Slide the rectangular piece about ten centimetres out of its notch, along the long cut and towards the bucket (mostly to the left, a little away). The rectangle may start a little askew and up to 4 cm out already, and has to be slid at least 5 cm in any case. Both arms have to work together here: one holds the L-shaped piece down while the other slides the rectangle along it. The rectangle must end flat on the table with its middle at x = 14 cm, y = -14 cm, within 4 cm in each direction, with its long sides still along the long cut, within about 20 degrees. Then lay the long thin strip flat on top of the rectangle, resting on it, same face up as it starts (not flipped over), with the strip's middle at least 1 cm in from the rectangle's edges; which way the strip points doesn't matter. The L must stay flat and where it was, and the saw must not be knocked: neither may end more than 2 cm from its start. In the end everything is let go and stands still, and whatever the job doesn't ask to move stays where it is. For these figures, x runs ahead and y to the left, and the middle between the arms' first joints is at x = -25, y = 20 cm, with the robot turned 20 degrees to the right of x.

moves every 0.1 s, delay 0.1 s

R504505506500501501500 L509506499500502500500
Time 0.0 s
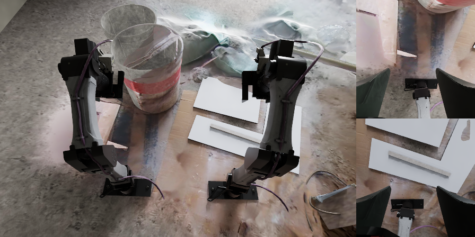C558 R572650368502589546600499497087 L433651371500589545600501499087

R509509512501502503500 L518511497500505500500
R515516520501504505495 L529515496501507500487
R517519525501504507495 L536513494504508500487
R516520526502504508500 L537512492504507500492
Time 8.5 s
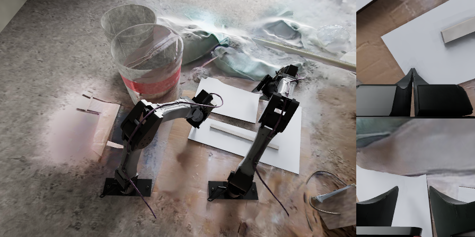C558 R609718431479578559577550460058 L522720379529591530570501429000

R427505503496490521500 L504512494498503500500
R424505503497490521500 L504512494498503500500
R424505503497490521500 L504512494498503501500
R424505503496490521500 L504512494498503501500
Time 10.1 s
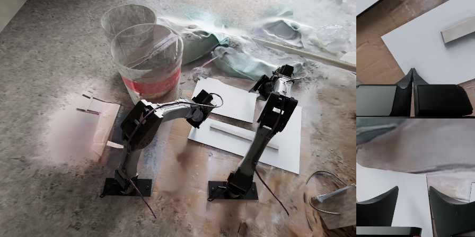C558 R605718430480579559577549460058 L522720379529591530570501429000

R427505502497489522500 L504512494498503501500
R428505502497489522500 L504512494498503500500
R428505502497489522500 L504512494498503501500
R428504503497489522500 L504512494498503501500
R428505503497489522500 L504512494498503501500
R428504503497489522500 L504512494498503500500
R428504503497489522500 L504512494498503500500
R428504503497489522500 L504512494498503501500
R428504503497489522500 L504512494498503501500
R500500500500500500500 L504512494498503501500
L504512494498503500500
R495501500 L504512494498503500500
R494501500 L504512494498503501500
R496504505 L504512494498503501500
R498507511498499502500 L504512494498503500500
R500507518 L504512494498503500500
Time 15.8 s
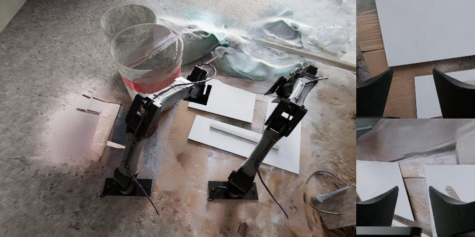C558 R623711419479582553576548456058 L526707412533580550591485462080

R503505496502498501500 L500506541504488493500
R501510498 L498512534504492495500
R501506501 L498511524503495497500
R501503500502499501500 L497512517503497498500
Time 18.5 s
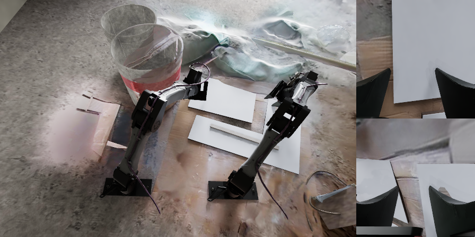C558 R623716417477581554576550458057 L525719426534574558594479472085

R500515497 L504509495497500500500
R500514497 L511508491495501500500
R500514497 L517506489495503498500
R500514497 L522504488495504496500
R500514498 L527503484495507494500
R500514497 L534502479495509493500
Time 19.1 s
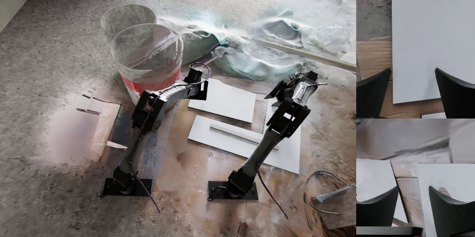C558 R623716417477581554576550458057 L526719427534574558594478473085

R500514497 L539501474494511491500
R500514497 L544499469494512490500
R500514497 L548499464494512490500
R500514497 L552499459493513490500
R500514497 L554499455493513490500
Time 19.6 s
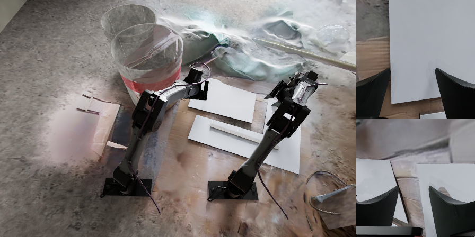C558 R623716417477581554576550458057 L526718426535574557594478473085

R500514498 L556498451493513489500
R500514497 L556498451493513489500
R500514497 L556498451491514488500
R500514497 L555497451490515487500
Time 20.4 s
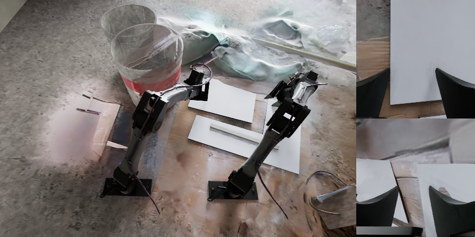C558 R623716417477581554576550458057 L527719426532573561595480474085

R500514497 L555497451489515487500
R500514498 L556497451489515487500
R500514497 L555497451489515487500
R500514497 L556497451489515487500
R500514497 L555497451489515487500
R500514497 L555497451489515487500
R500514498 L500500500500500500500
R500514498
R500514497 L503500498
R500514497 L505500496
R500514497 L518500487498505496500
R500514497 L530501478496509493500
R500514497 L539501472494512491500
R500514497 L550498463492515488500
R500514497 L561495454491519484500
R500514497 L560495455491519485500
R500514497 L559496455491519485500
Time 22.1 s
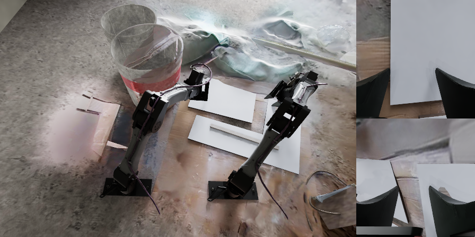C558 R623716417477581554576550458057 L527719427532573561595480474086

R500514497 L559496455491518485500
R500514497 L559496455491518485500
R500514497 L559496455491518485500
R500514497 L559496455491518485500
R500514497 L559496455491518485500
R500514497 L559496455491518485500
R500514497 L559496455491518485500
R500514498 L559496455491518485500
R500514497 L559496455491518485500
R500514497 L559496455491518485500
R500514498 L559496455491518485500
R500514498 L500500500500500500500
R500514497
R500514497 L503500498
R500514497 L505500497
R500510498498499502500 L505488497
R499506498498499502500 L505477497
R498494500499498503500 L504463488499504501493
R497483502501497505500 L506449481500507501493
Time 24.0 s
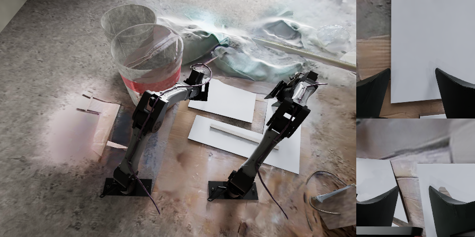C558 R622716415475582552575550457057 L525719425530576558595482475082

R492478510505496504500 L508447472502513502478
R485473517508496504500 L512446467505517501481
R482476516508496505500 L515449466506518501490
R475480518507496506500 L517456458504521502481
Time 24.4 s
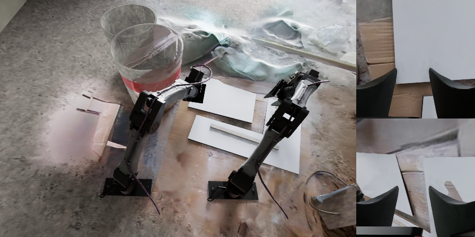C558 R621712416471581551574553458057 L523715417529580552594486469060

R469483520507496506500 L513464455502521504481
R468485520507496506500 L509469457502520504489
R468486517506497506500 L510469457503520504481
R472482515507498506500 L509468455503521504481
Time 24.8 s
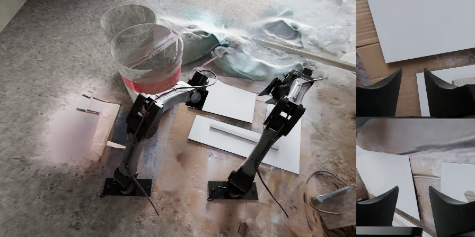C558 R612714421463577552572559463057 L524713402531585542587492452034

R476477513507498505500 L509467458503520504490
R481479511507499503500 L510469457502521504484
R486484510507499501500 L509472456502523504484
R489485508506500501500 L509474465502519502492
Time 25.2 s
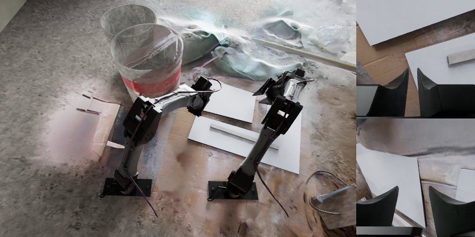C558 R607717423461575553570562465057 L524712389529590533578497437006

R492487506505500501500 L509484470503515500494
R493489506505500500500 L508494474504512499494
R494489505504499500500 L507492480504509498500
R494492504503499500500 L509494488504507497500
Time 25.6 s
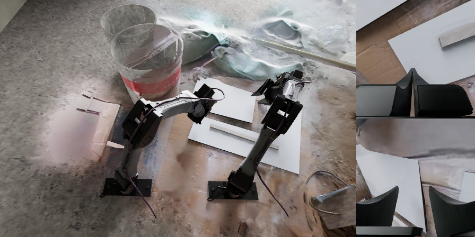C558 R606718423461574554570562465057 L524716381528592528571499430000

R494495504503499500500 L510493497505505495500
R494497504 L509495497505504495500
R494499503 L507496495503504497500
R494502502 L506496494502504498500
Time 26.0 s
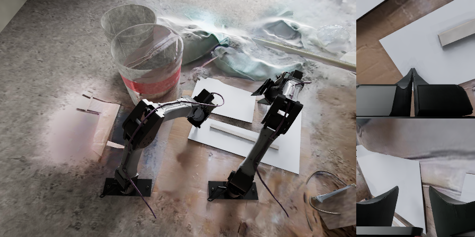C558 R606717424461573556570563466057 L524720380530591528570499429000

R494503502 L505499493501504499500
R495504501 L504500493501504499500
R495505501 L504503492500504500500
R495507501 L503505492500504501500
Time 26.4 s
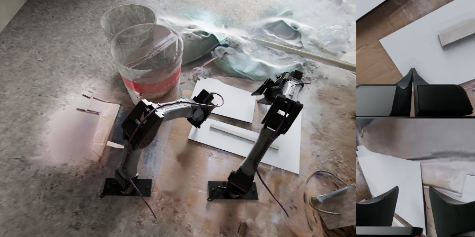C558 R606717424460572557570564467057 L524720380530591529570499429000

R495508500 L502508491499504501500
R495510500 L501511490499504502500
R495510499 L501511490499504502500
R495510499 L501511490499504502500
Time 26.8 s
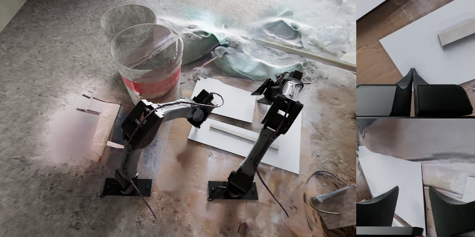C558 R606717425460571558570564468057 L524720380531591529570499429000

R495510499 L501511490498504502500
R495510499 L501511490498504502500
R496510499 L501511490498504502500
R496510499 L501511490498504502500
R496510499 L501511490498504502500
R496510499 L501511490498504502500
R496510499 L501511490498504502500
R495509498 L501511490498504502500
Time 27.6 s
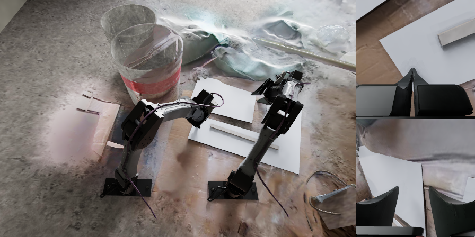C558 R606717425460571558570565469057 L524720380531591529570499429000

R495509498 L501511490498504502500
R495509498 L501511490498504502500
R495509499 L501511490498504502500
R495509499 L501511490498504502500
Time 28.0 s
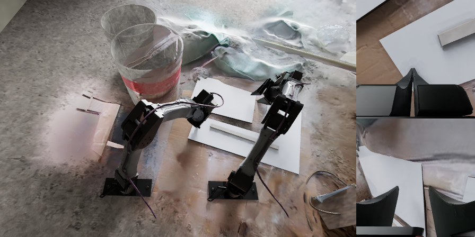C558 R606717425460571558570565469057 L524720380531591529570499429000

R491508500497499501500 L501511490498504502500
R487506501496499501500 L501511490498504502500
R484506502496499501500 L501511490498504502500
R482506503497499500500 L501511490498504502500
R482505501497499502500 L501511490498504502500
R482505500497499503500 L501511490498504502500
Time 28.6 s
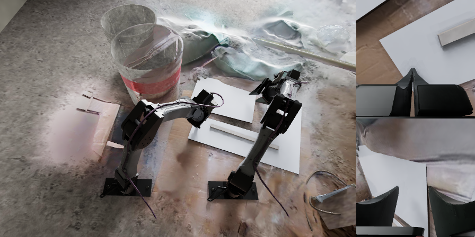C558 R603717425461572558571564469056 L524720380531591529570499429000

R476503501497497506500 L501511490498504502500
R469502502497496508500 L501511490498504502500
R461500501497495511500 L501511490498504502500
R453499501496493514500 L501511490498504502500
R446498499496492516500 L501511490498504502500
R440496499495491519500 L501511490498504502500
R433496496495491520500 L501511490498504502500
R427495494495491521500 L501511490498504502500
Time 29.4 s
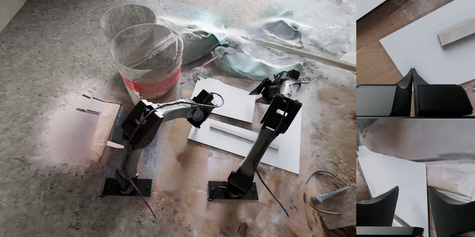C558 R603717425461572557571563468057 L524720380531591529570499429000

R426495493495491521500 L501511490498504502500
R427495494496491520500 L501511490498504502500
R430495495497492519500 L501511490498504502500
R433495495497492519500 L501511490498504502500
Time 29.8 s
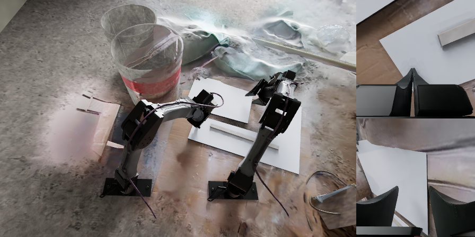C558 R597717423459572555570564468058 L524720380531591529570499429000

R434495495497493518500 L501511490498504502500
R434495494497493518500 L501511490498504502500
R434495493496492518500 L501511490498504502500
R433495493496492518500 L501511490498504502500
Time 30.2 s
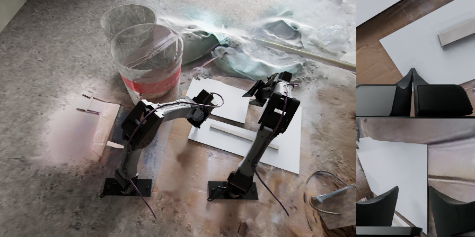C558 R593717421459572556570564469058 L524720380531591529570499429000

R438494495496492518500 L501511490498504502500
R442494496496492518500 L501511490498504502500
R459496499498494514500 L501511490498504502500
R471498500499496511500 L501511490498504502500
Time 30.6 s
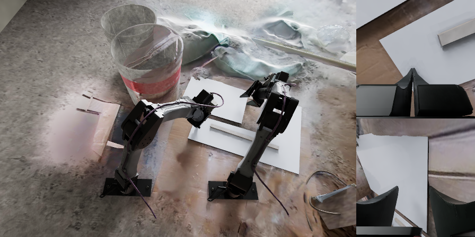C558 R590717421459573555570564468058 L524720380531591529570499429000

R478499500499497508500 L501511490498504502500
R477499500499497508500 L501511490498504502500
R483500500499498507500 L501511490498504502500
R488501500499499505500 L501511490498504502500
R492501500500499504500 L501511490498504502500
R495501501500500503500 L501511490498504502500
R498502501500500502500 L501511490498504502500
R500502501500500501500 L501511490498504502500
R503502501500501500500 L501511490498504502500
R506503501501501499500 L501511490498504502500
R507503501 L501511490498504502500
R507503501 L501511490498504502500
R506503500 L501511490498504502500
R505502501 L501511490498504502500
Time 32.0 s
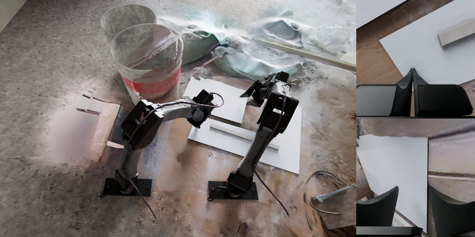C558 R590717421459572555570564468058 L524720380531591529570499429000

R505502501 L501511490498504502500
R506503501 L501511490498504502500
R506503501 L501511490498504502500
R506503501 L501511490498504502500
R505503501 L501511490498504502500
R505503501 L501511490498504502500
R506502501 L501511490498504502500
R506503501 L501511490498504502500
R506503501 L501511490498504502500
R505502501 L501511490498504502500
R507494500497506499500 L500502490498504502514
R510485499494511500500 L499492490498504502508
R511479496491515500500 L496478488498504502519
R512473495491517499500 L497464484498504500512
R514467498493517497500 L498453488500504497509
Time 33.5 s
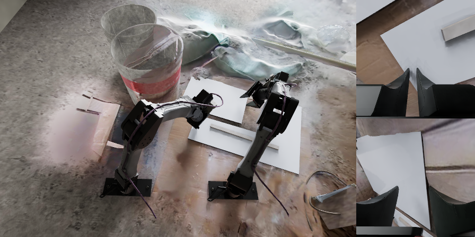C558 R590718418461576552565562457057 L521720378526593526570501428017

R513463499495517497500 L497445487504503494517
R510459499497517497500 L495439487507503491517
R509456499499517497500 L489442483507503491509
R505460494498517498500 L480455475504503494515
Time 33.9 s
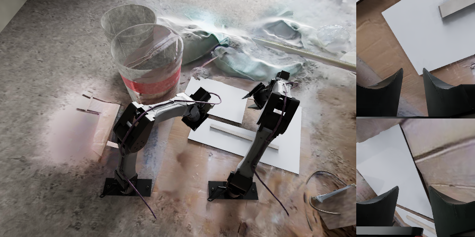C558 R592715415470583547558555440057 L516710373525593525570500428037

R501467488496517499500 L476466471503503496515
R499474484495517500500 L474470470502503497508
R497477483495516500500 L474469471503503496515
R496478482495516500500 L475469471504503495515
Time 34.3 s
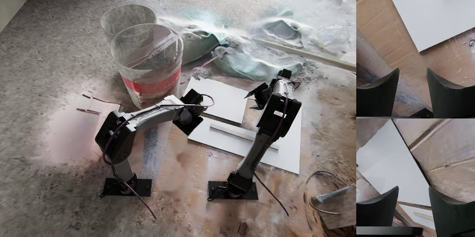C558 R592711410477587544549549428057 L506703363526593525569500428055

R496478481495516499500 L475470471504503495509
R496479481495517499500 L474471471503503496515
R496479480495517499500 L474472471503503496514
R497480481495517499500 L476474473503503496508
